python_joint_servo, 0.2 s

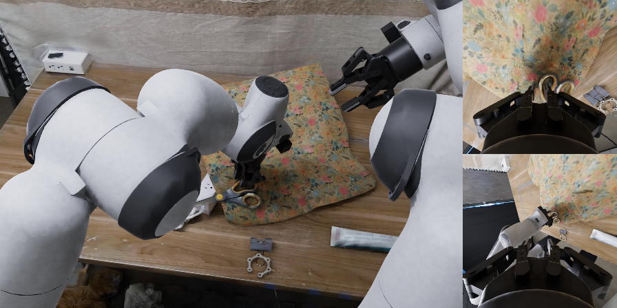R joints -22 19 7 -93 40 80 -64, 559 -235 349, -24 75 -62, -13 -65 -75, 40. L joints -56 32 27 -113 -5 139 -22, 538 -30 73, 6 17 -98, -78 -61 -16, 21. Camera -157 -96 953, 66 9 -75, 13 -99 0
right.servo_j([-0.388, 0.328, 0.115, -1.624, 0.694, 1.400, -1.114])
right.gripper.move(0.040)
left.servo_j([-0.982, 0.554, 0.470, -1.971, -0.089, 2.430, -0.382])
left.gripper.move(0.021)

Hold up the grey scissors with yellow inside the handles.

left.servo_j([-0.971, 0.562, 0.460, -1.970, -0.102, 2.438, -0.364])
